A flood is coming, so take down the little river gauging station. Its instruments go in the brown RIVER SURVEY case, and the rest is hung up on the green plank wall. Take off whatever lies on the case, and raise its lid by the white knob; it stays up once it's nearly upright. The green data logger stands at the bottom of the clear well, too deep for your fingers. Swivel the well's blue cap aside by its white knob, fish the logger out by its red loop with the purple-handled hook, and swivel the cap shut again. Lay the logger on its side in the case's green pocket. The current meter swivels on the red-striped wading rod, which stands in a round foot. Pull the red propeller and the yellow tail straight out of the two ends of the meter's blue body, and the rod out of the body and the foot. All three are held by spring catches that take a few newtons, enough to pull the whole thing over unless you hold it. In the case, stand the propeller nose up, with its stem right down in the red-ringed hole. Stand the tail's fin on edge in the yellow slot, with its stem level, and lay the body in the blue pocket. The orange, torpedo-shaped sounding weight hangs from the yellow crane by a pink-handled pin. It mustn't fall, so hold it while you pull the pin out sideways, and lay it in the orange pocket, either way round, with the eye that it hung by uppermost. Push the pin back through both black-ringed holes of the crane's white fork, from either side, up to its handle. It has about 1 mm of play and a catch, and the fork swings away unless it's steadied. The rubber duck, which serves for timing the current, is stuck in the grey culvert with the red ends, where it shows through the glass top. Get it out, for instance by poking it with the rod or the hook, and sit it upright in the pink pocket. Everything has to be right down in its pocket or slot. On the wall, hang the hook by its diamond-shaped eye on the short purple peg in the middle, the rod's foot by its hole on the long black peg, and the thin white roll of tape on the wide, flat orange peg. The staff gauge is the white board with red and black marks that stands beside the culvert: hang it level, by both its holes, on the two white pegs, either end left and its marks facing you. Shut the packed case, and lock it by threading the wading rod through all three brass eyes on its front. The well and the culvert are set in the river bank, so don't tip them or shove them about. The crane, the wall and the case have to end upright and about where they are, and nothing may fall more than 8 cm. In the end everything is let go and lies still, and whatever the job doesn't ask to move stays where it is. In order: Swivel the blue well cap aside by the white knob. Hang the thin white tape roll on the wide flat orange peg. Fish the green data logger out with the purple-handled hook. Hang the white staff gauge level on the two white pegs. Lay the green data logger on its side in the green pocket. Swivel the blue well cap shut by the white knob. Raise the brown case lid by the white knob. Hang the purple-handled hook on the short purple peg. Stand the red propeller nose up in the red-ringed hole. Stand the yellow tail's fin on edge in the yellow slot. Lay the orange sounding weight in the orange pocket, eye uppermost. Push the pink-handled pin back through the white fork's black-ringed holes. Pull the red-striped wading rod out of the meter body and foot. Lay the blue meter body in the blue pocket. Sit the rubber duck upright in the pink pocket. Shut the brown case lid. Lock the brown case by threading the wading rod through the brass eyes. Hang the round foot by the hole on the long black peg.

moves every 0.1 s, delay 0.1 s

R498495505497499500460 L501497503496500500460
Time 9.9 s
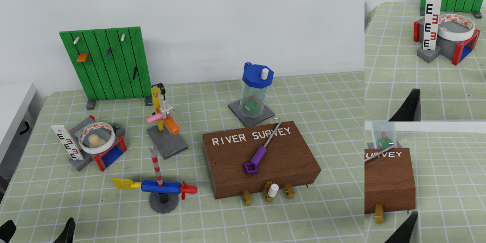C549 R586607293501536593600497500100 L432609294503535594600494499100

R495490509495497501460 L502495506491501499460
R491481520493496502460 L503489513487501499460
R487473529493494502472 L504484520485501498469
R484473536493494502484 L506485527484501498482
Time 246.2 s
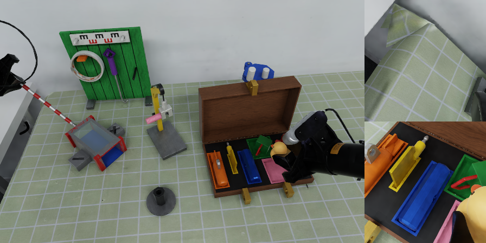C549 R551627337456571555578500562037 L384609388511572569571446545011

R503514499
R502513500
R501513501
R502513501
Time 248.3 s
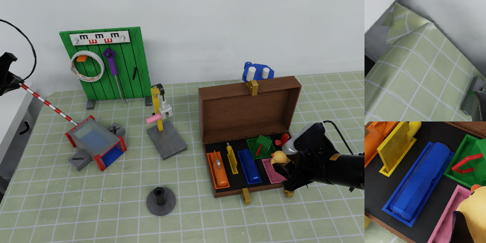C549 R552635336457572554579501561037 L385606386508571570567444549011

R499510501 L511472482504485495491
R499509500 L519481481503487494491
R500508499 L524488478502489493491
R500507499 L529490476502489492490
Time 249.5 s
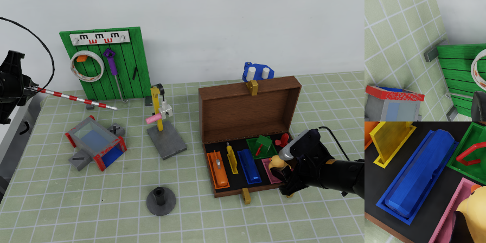C549 R552640336457572554579501561037 L411595363499565576531428562011

R500500500500500500519 L519499481504493493490
R500500500500500500519 L521498477505492492491
R500500500500500500511 L524498474507491490491
L526501473506492490490
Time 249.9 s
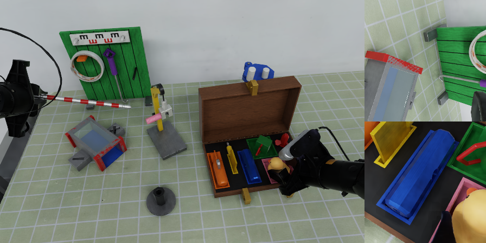C549 R552640336457572554579501561055 L420594355499562578518423561011

L527503472506494490491
L528504472506495490491
R500493500 L528509472504497491491
R499487500 L527513473502499491491
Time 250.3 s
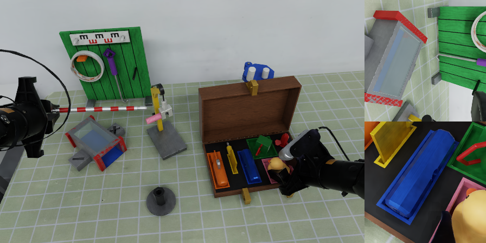C549 R552640336457572554579501561055 L430595345501558582505418558011

R499481501 L527516473501500492491
R500484501 L518511482501500495491
R500482504 L518513483500500495491
R499478506 L519516481500501494491
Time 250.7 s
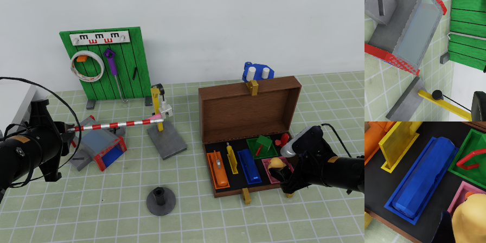C549 R552636335456572554579502561055 L438600336506557582498418557011

R499473507502501498500 L524521476499502494491
R500478506 L517516483499501496491
R498477511503505497482 L516517483498501496491
R496473517504508497482 L517520482498502495491
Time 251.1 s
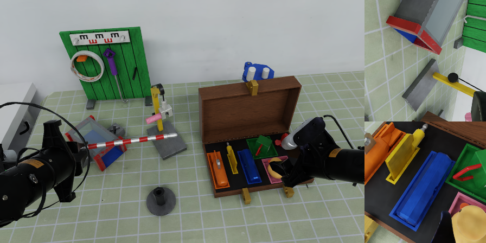C549 R551630336458573554579501561047 L445607328512558581494419559011

R494468522505511496491 L521525477497503495491
R497474518504510498500 L515519483497502495491
R496473517502511498500 L514519484497502496491
R494470518502511498500 L516522482496503496491
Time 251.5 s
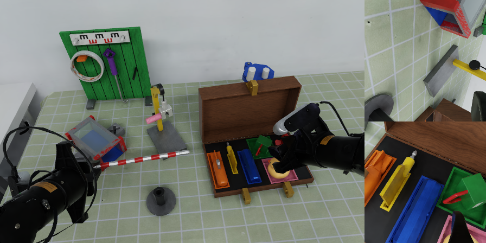C549 R549624341465572560584496554038 L451613322517560578491422562011

R491464521502513498500 L519528478495504496491
R494470517502510498500 L514523484496503497491
R496470516500511499500 L515526486495502498491
R495468516499511499500 L518529487495502498491
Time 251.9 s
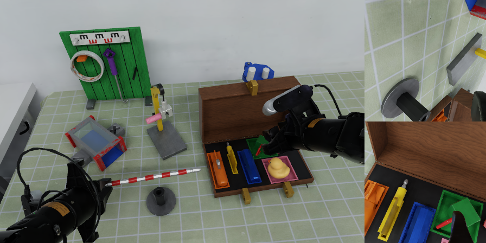C549 R546615347474572564590493543038 L457621315523563574489426566011

R493463517498512498500 L521535484493503497490
R495473512498508499500 L513525489495501498491
R495474512497508499500 L515526493495501498491
R494473513495508499500 L519531496495501499491
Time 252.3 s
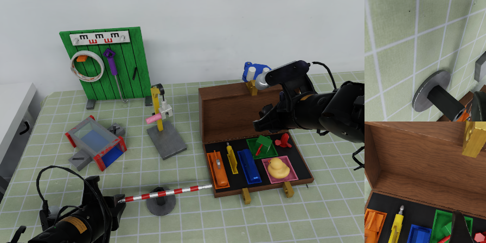C549 R543606351481573566594494535038 L461629311526567570489430571011

R493469514494509499500 L521535497494500499491
R491466516493510500500 L521535499495500499491
R491468516492509500500 L518532501496500500491
R493475513493508500500 L516524503
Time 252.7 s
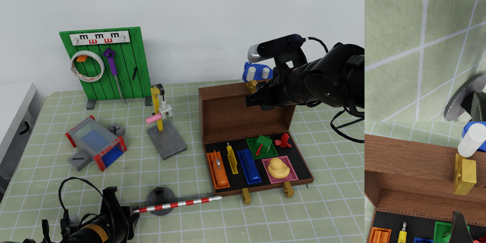C549 R540595358487577562597496524038 L468641309525572564489436576011

R495479511494506500500 L512513504
R496483510494506500500 L507505504
R497484510495505500500 L504502503
R498486508496504500500 L503502502
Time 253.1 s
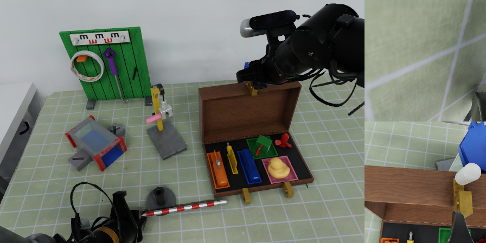C549 R538590362491581558598498518038 L470644309526572564488436576011

R499489506497503500500 L503502502
R500490505497503500500 L503502502
R500490504498503501500 L503501502
R499489504498502501500 L502500501
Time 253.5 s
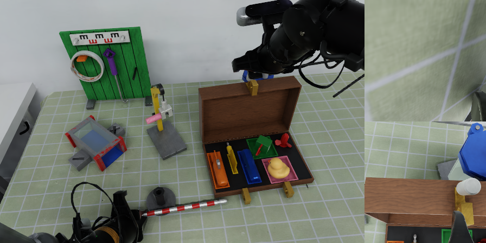C549 R537588364491583556599500516038 L470644310525572564488436576011

R499489504498502501500
R499490505498502500500
R501492503
R503495501
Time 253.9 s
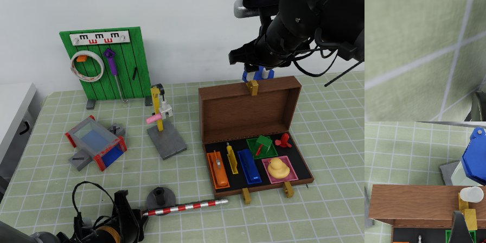C549 R535585365491584554599501514038 L470644310526572564489436576011

R503496500
R503496500
R503496500
R503496500
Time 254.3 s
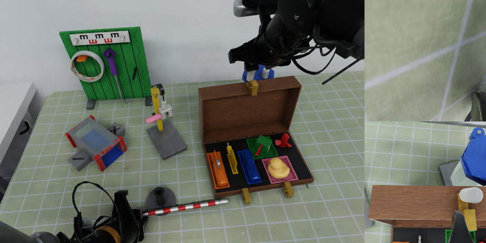C549 R535585365491584554599501514038 L470644310526572564489436576011

R502496501
R502497501
R502498501
hold
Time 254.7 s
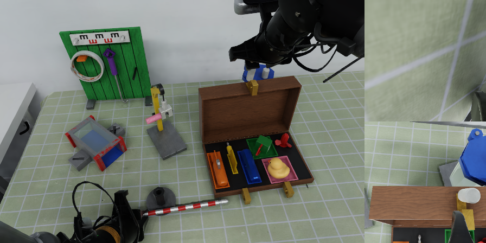C549 R536584365492584554599501514038 L470644310526572564489436576011

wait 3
R500506504 L503499501
R501511508 L507497502
R500518513 L511496502500499500490
R498523516 L511497501
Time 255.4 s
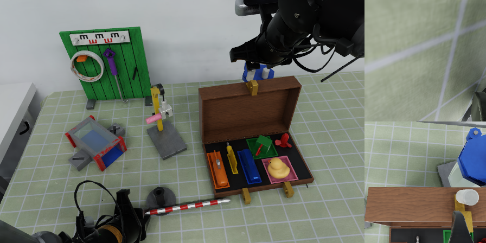C549 R536587367492584553599501513038 L473644310527571565488436576011

R497523516 L511497500
R497522514 L510497500500499501491
R498518511 L509498499
R498514509 L508499499
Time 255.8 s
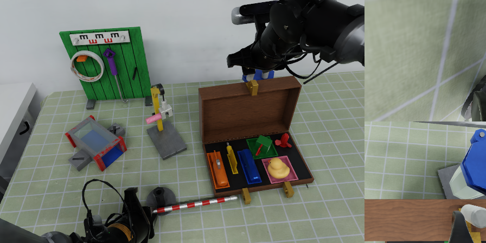C549 R536593371492584553599501513038 L476643311526571565488435575011

R498509506 L506500499
R498505503 L505501499
R499502502 L502502499
R499501501 L500503498
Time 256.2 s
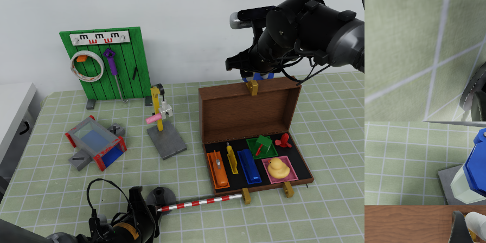C549 R536596373492584553599501513038 L478642311526570566487435575011

L499503498
L499503498
R499501500500501500462 L499503498
R500502499500501500462 L500502498
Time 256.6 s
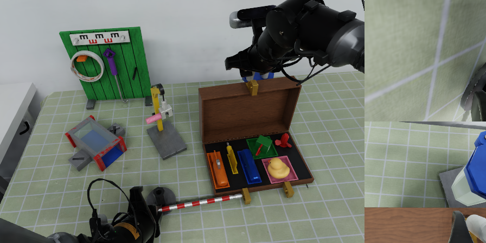C549 R536595373492584554599501514031 L478642311525571566487435575011

R500501499500501500477
R500501499499501500485
R500501499499501500485
R500501499499501500485
